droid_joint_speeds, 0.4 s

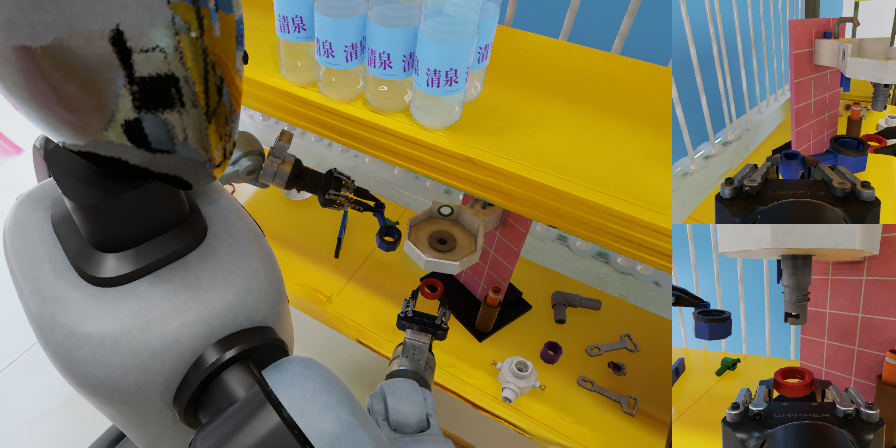R joints -43 48 -38 107 35 5 28, 461 22 105, 80 56 -22, 57 -82 0, 44. L joints 72 -47 -38 -105 -28 13 42, 483 223 174, 66 -67 -34, -73 -69 -6, 25. Camera -61 -361 924, 42 56 -71, 80 -60 0

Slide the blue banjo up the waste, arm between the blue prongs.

[0.00, 0.00, 0.00, 0.00, 0.00, 0.00, 0.00, 0.68, -0.83, -0.17, 0.69, 0.62, 0.11, -0.24, 0.53, 0.86]
